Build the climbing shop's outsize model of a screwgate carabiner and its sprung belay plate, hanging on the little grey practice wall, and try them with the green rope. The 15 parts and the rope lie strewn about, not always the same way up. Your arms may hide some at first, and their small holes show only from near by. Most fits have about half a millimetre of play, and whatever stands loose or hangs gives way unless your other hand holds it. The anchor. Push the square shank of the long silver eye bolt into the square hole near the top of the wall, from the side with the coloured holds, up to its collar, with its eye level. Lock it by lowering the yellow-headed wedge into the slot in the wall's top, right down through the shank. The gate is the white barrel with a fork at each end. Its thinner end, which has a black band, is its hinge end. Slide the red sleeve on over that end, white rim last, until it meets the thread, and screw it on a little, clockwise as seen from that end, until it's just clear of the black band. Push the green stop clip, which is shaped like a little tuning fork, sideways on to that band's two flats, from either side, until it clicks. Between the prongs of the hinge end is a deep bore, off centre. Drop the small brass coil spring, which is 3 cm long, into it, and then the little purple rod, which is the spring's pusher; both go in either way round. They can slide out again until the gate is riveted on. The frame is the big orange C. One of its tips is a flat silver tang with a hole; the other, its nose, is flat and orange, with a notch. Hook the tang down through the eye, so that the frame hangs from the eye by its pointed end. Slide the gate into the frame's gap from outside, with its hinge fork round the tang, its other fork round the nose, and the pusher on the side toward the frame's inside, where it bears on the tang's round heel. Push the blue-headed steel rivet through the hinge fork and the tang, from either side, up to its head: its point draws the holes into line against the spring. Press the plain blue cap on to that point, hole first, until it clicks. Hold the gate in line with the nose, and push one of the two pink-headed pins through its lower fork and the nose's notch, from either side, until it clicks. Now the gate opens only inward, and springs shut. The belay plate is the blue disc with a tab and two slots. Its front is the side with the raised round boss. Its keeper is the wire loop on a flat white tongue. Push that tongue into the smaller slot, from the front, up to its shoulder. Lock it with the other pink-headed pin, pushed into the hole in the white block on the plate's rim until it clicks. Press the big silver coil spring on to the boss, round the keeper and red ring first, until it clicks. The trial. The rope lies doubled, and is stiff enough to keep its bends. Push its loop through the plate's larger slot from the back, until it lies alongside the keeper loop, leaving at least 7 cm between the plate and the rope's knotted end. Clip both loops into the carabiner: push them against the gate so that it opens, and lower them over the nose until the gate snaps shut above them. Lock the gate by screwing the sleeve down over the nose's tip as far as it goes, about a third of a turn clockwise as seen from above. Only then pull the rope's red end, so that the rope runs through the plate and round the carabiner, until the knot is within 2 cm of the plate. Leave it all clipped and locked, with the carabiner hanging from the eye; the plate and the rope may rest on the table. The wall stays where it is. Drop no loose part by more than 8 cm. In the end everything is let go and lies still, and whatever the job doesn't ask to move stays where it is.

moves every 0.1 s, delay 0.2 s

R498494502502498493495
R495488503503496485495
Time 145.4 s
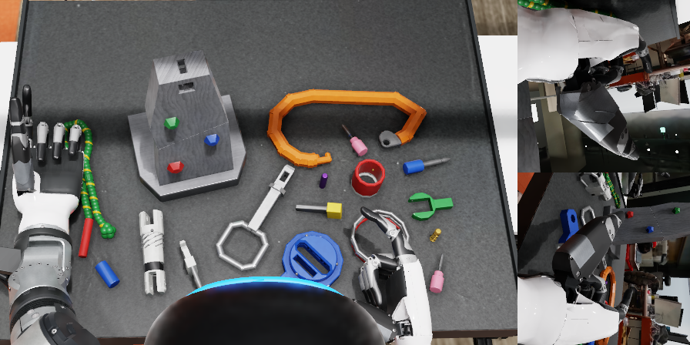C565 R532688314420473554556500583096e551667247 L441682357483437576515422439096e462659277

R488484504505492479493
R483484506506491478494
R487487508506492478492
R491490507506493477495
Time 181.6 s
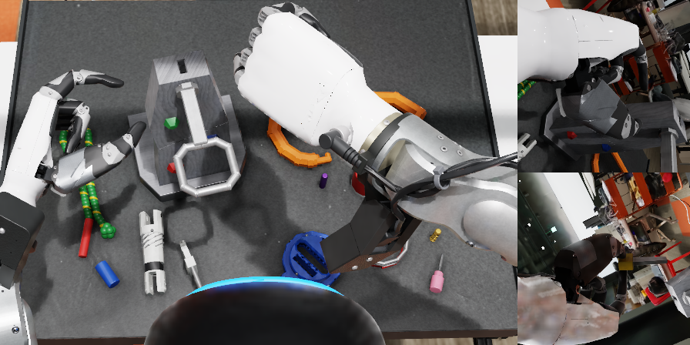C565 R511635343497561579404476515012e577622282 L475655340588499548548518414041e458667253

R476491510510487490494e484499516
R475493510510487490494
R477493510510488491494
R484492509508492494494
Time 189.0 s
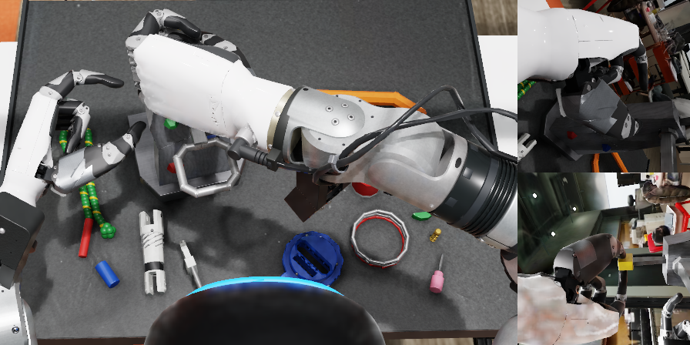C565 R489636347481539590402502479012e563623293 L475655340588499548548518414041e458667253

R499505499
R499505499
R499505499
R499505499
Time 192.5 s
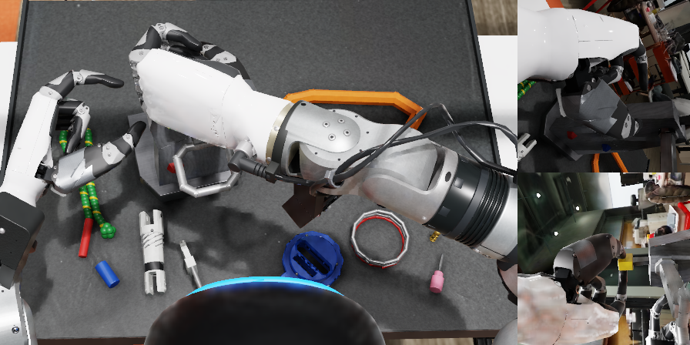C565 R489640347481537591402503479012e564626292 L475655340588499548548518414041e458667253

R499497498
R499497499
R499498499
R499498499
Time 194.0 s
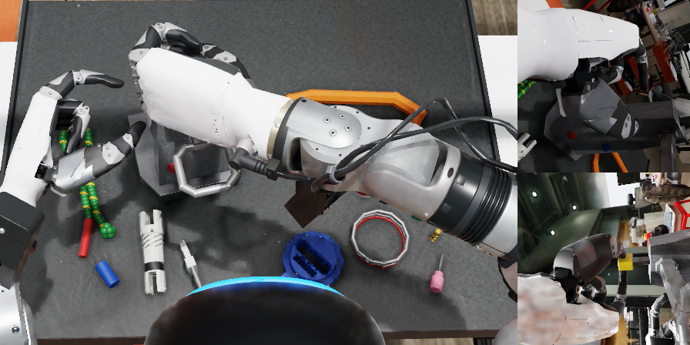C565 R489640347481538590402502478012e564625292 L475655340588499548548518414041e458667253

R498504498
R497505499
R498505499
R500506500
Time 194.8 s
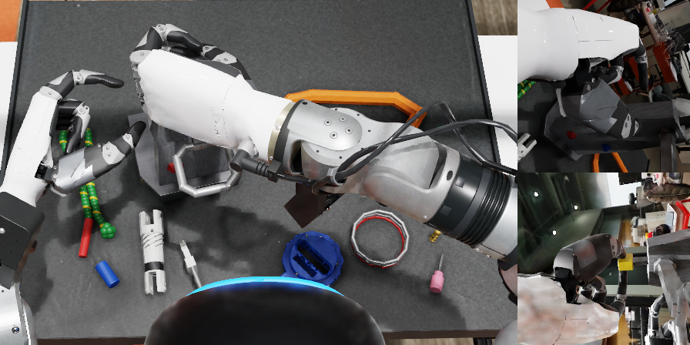C565 R489641347480538591402502478012e564626292 L475655340588499548548518414041e458667253

R498508498
R498509498
R499509498
R500510498
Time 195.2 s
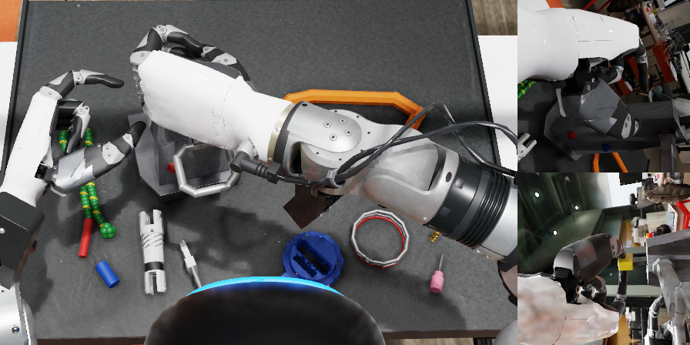C565 R489641347480537591402502478012e564626292 L475655340588499548548518414041e458667253

R500511497
R499512497
R499512497
R498513497
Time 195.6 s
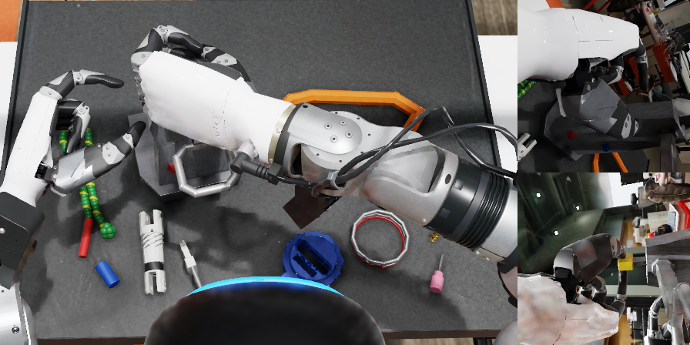C565 R489641348480536591402501478012e564627292 L475655340588499548548518414041e458667253

R500500500500500500494
hold
R500501499
hold
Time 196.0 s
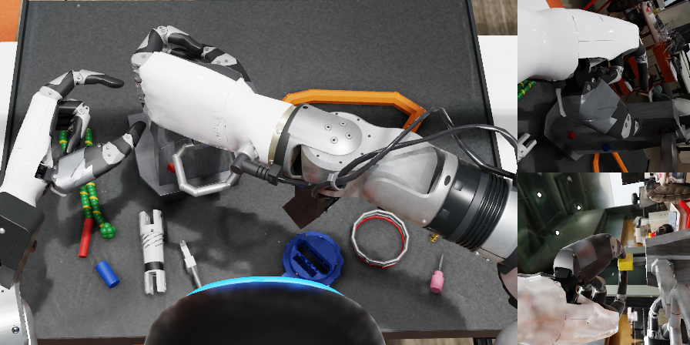C565 R489641347480536591402501478012e564627292 L475655340588499548548518414041e458667253

hold
R499500497499499499494
R499500495497499498494
R500500494497499499494
R500500500500500500494
R500500500500500500494
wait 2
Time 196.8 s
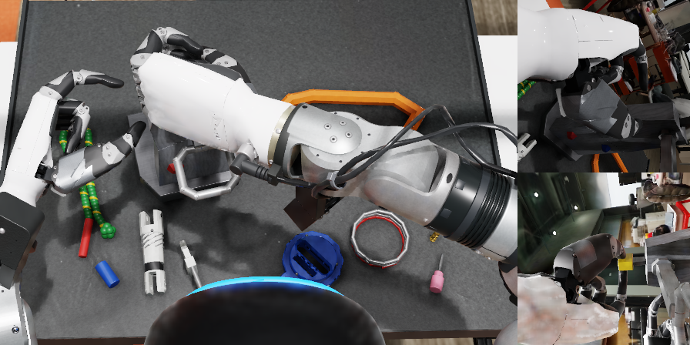C565 R489641347481537591402502479012e564626292 L475655340588499548548518414041e458667253

hold
R500500500500500500514
R500500500500499500505
hold
hold
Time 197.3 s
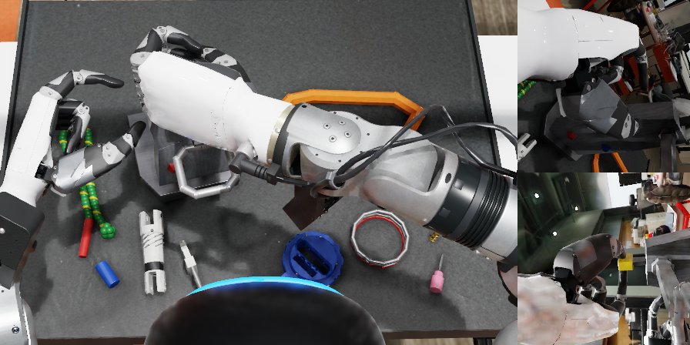C565 R490641347481538591402502479013e564626292 L475655340588499548548518414041e458667253

hold
hold
hold
hold
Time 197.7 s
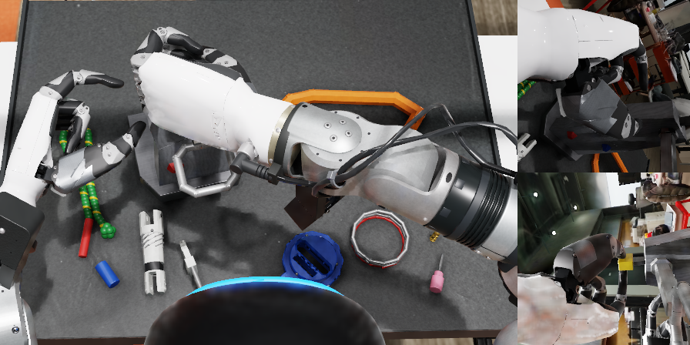C565 R490642347480538590403502478013e564626292 L475655340588499548548518414041e458667253

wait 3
R500499500500500500508
R500500500500500500508
hold
hold
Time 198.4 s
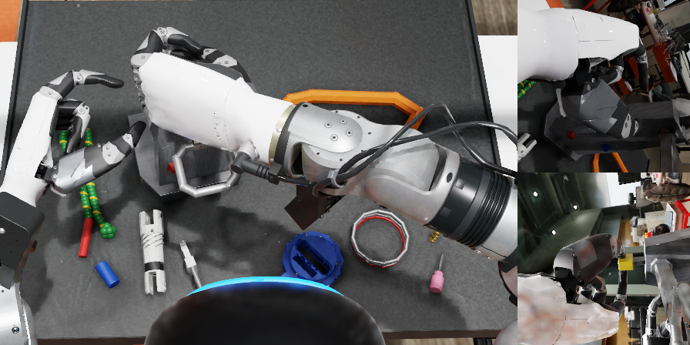C565 R489642347480538590403502477013e564626292 L475655340588499548548518414041e458667253

hold
hold
hold
hold
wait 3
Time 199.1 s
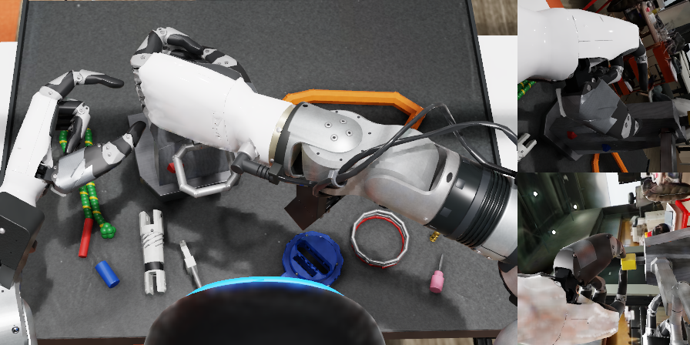C565 R489642347480538590403502477014e564626292 L475655340588499548548518414041e458667253

hold
R502493492500501500506
R503488483500501500506
R511483477498501501510
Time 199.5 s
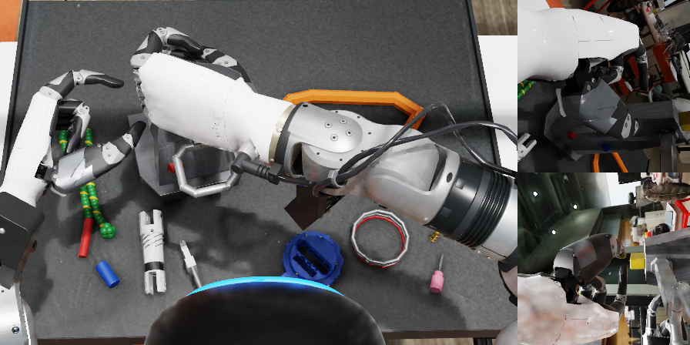C565 R490641347481538591402502478015e565626291 L475655340588499548548518414041e458667253

R517482477496502501509
R528489482491505503515
R533498484487507504512
R527501489488507504507
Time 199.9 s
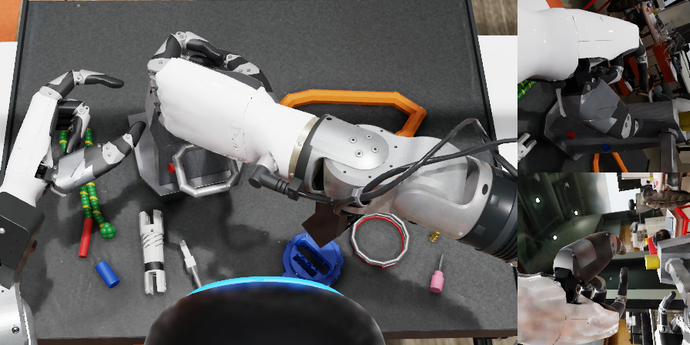C565 R497636341484541590402500483026e570623288 L475655340588499548548518414041e458667253

R526506488487508504513
R528510487485509505513
R534516487482512506517
R531516486482512507513
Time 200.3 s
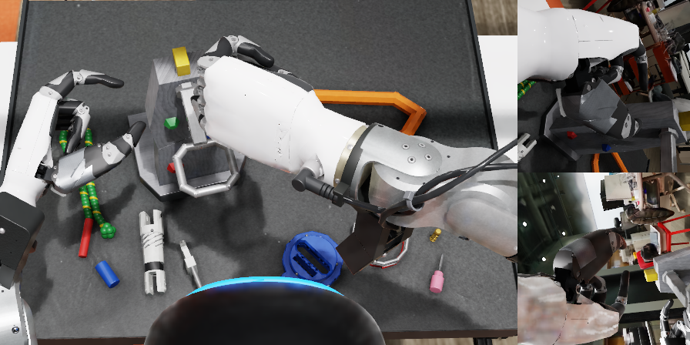C565 R508638337492554584400495494039e577620281 L475655340588499548548518414041e458667253

R528520486482512507517
R526522486482513507513
R523526487482513507517
R521528487482513507513
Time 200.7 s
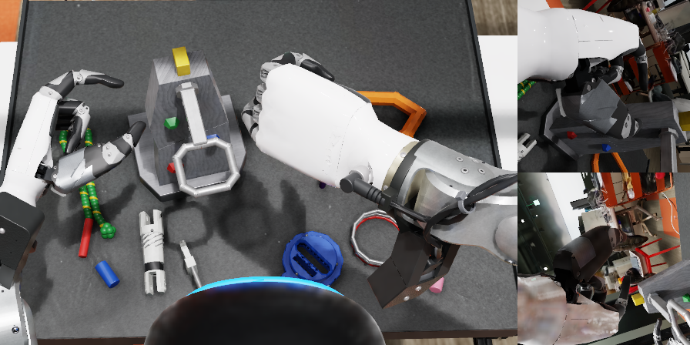C565 R519644333500570571401488512058e582619274 L475655340588499548548518414041e458667253

R519532487482513507517e505507488
R518534487481513506513e504509490
R514535487482513506516
R512536488483513506512
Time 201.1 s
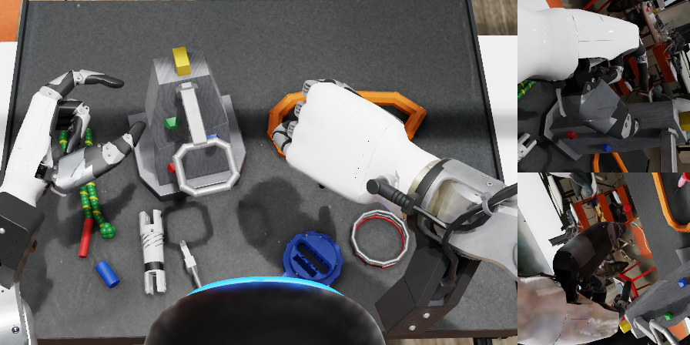C565 R527655328505584554406486530077e585620269 L475655340588499548548518414041e458667253

R508527492488509504507
R505530490487508504500
R505536489486509504500
R506534489487509504500
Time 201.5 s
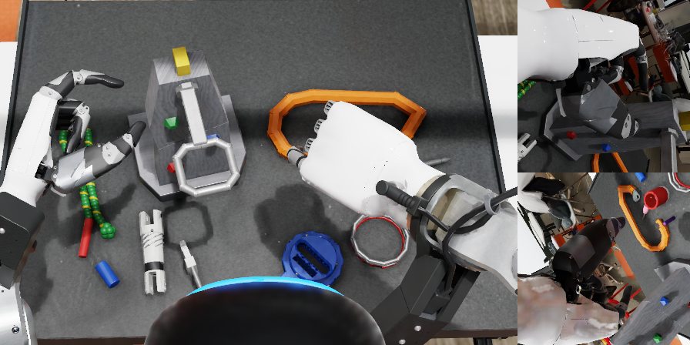C565 R529664325505591541411486543086e585623268 L475655340588499548548518414041e458667253

R505535489487509503500
R503538489486509503500
R502538489487509503500
R502540489487509502500
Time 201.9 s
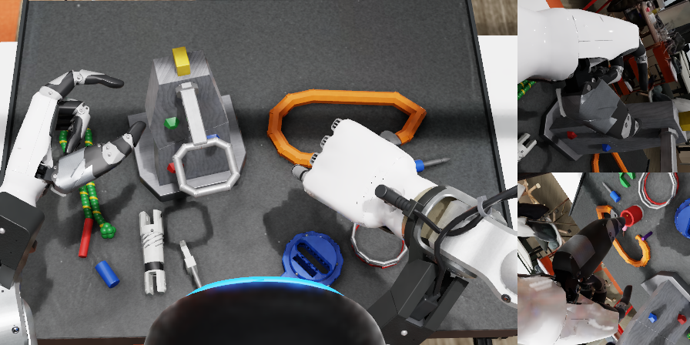C565 R530673323504596528416488553086e585627268 L475655340588499548548518414041e458667253

R500540489488508502500
R499541489488508502500
R501529491492505500500
R499524492494503500500
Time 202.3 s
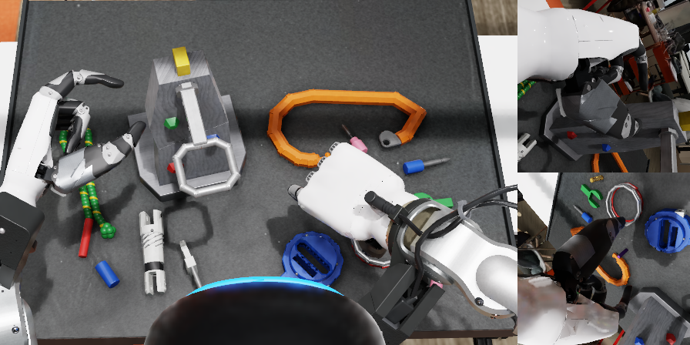C565 R529687320501599512424493564086e582635269 L475655340588499548548518414041e458667253

R498522492494502500500
R495523492494502501500
R496520493495502500500e494514498
R497517493496501500500
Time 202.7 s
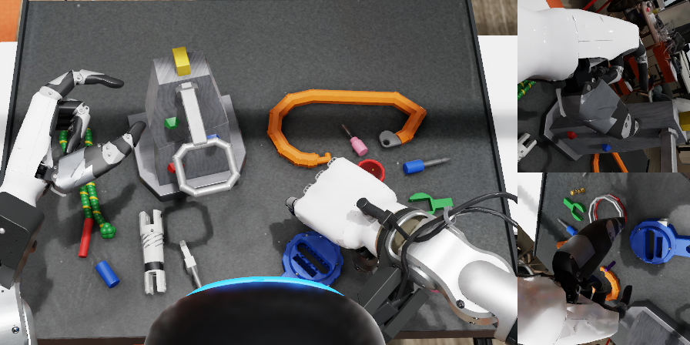C565 R528694319500600505427497568086e580639270 L475655340588499548548518414041e458667253

R498513494497501500500
R499510496
R496510495498500500500
R496511494497500500500
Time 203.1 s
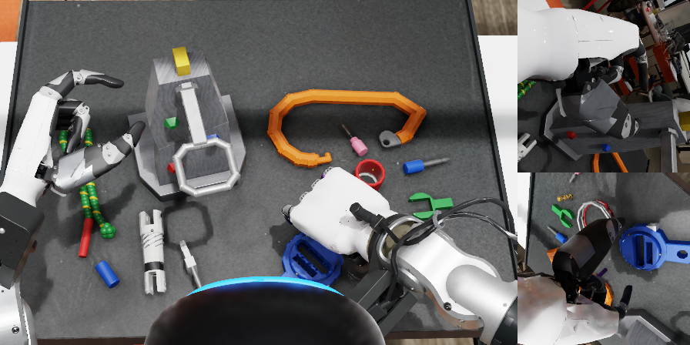C565 R527698318500600502429498570086e579642270 L475655340588499548548518414041e458667253

R496512493497500500500
R498508494
R499505494
R499504494
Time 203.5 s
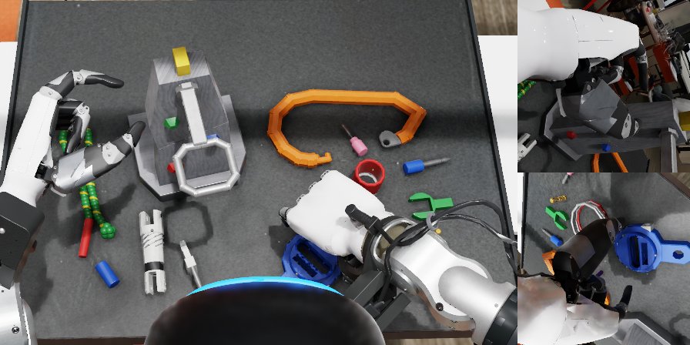C565 R527700318500600501430499571086e578644270 L475655340588499548548518414041e458667253

R498504494
R498504494
R498504494
R498504494
R498504494
R498503495
R498501497
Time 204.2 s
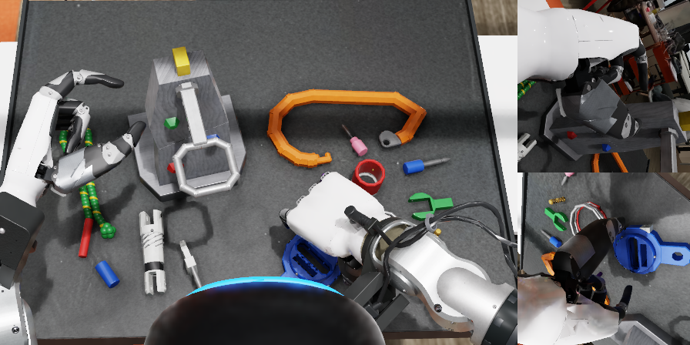C565 R527701317500600500430500571086e578644270 L475655340588499548548518414041e458667253

R498500498
R499500498
hold
R499505500
R499510501
R500513502
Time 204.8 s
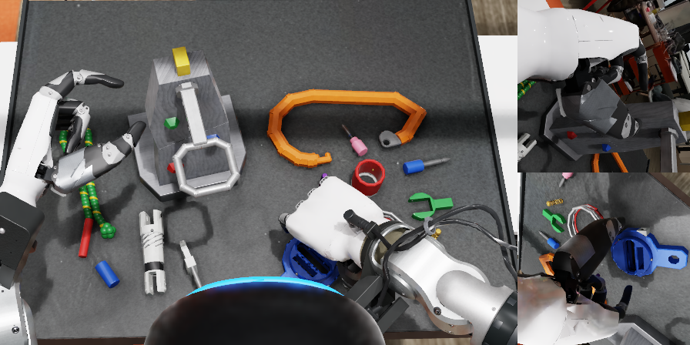C565 R526702317500600500429500571086e577645270 L475655340588499548548518414041e458667253

R502511502
R502510501
R501509501
R500507500
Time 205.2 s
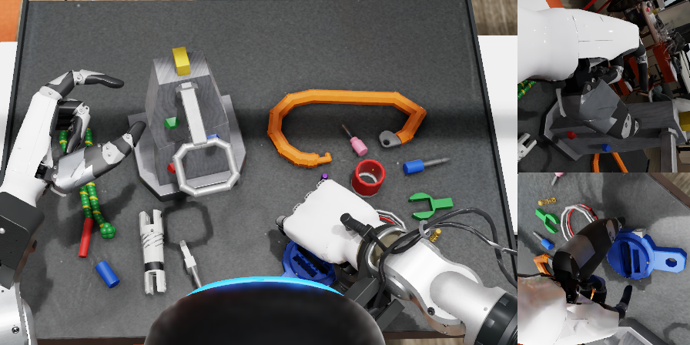C565 R526706317500600500429500571086e576646270 L475655340588499548548518414041e458667253

R501507499
R501507499
R501507499
R500504499
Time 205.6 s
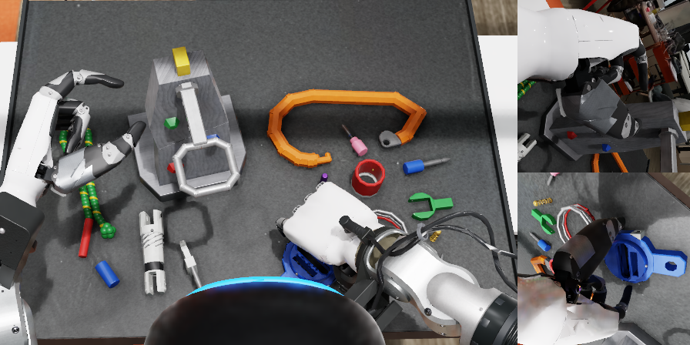C565 R526708318500600500429500571086e575647270 L475655340588499548548518414041e458667253

R501502499
hold
hold
R501501500499500500460
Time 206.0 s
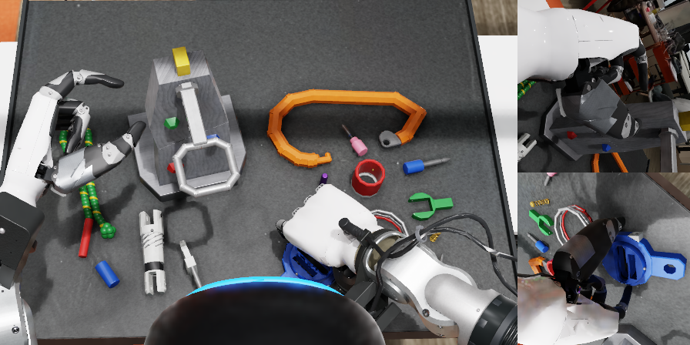C565 R526709318500600500429500571086e575647270 L475655340588499548548518414041e458667253

R500501499499500500460
R500501499499501500460
R500500500499501500460
R500501499499501500460
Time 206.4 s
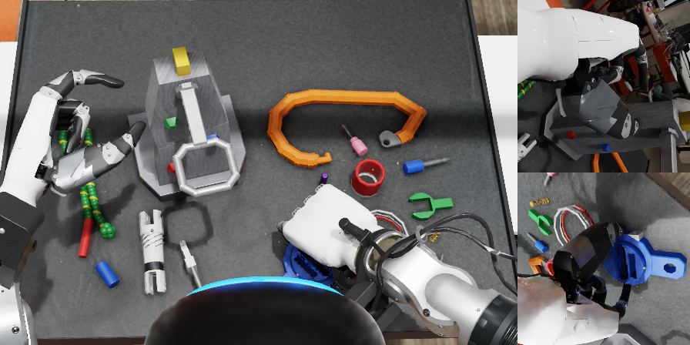C565 R526709318500600500429500570071e575647270 L475655340588499548548518414041e458667253

R501501499
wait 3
R501491499
R501480499
R499471500
R495466503
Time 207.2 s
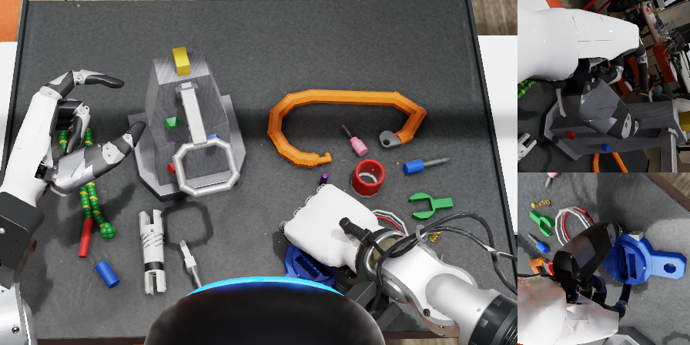C565 R527708317501600499429502571071e576647270 L475655340588499548548518414041e458667253

R495476504
R496486504
R497493503
R497494504
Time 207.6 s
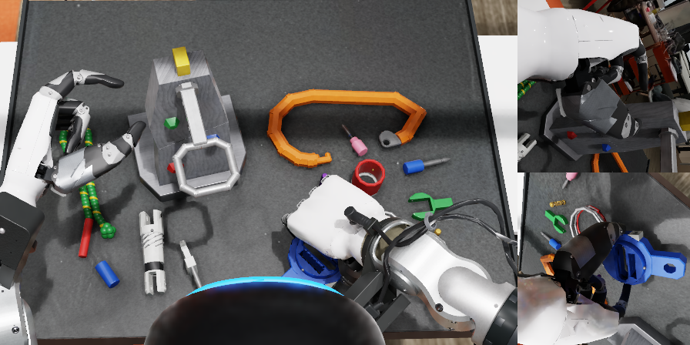C565 R527701316501600498430502571071e578644270 L475655340588499548548518414041e458667253

R498494504
R498495504
R498495504
R498494504
R495491506503503508490
R492488507504506516490
R491486508505508521490
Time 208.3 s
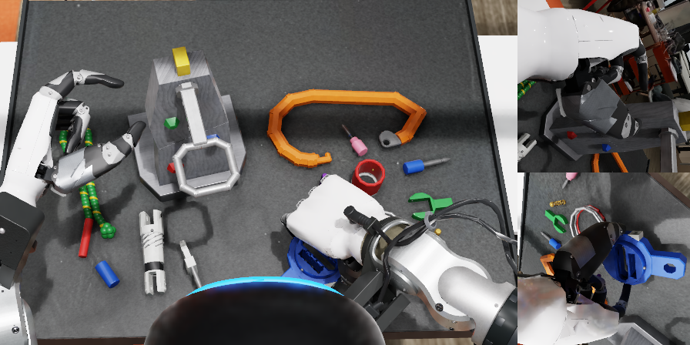C565 R527700317499600498430501571071e578644269 L475655340588499548548518414041e458667253

R490484509505508522490
R491484510506508522490
R492484510505509522490
R493486509505508520490 L505505486502503504500
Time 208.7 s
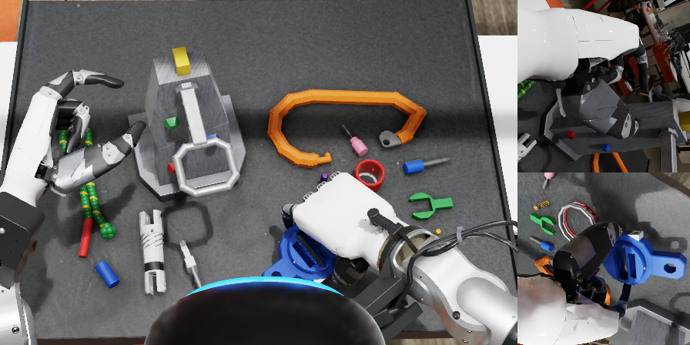C565 R524697318475597503440482578071e580645264 L475655340588499548548518414041e458667252

R493486509504507518490 L510509473505505509500
R493488507504506516490 L514510465507506512500
R493488506504506516490 L520510467509507513500
R493489506504506516490 L523514470509507512500
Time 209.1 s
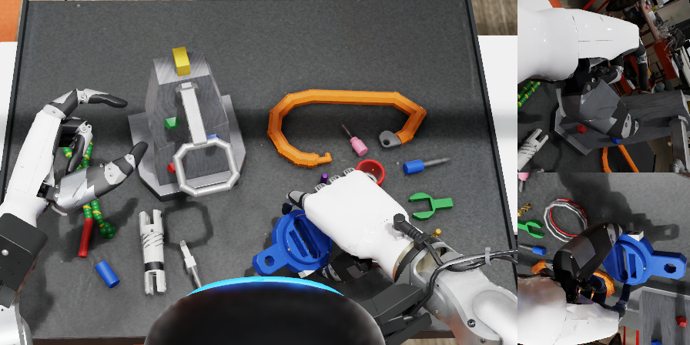C565 R522694320456589509452468582071e580646261 L476659333589505545543523413041e459667247

R493488506503506516490 L525517472509508513500
R494488506503506516490 L526521475508507512505
R494489505503506515490 L528524477507507512505
R494489505503505514490 L527524480507507511500
